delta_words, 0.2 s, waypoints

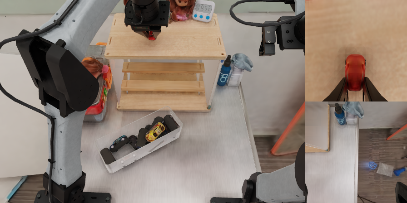R 290 342 416, 2 88 47, 100 -1 -3, 98. L -10 374 534, 10 93 37, 99 -5 -14, 19. Camera 661, -1 78 63, 100 2 0

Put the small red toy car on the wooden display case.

R right 0 tipaway 0 L down 4 away 8 tipnear 1 cw 1 close 5
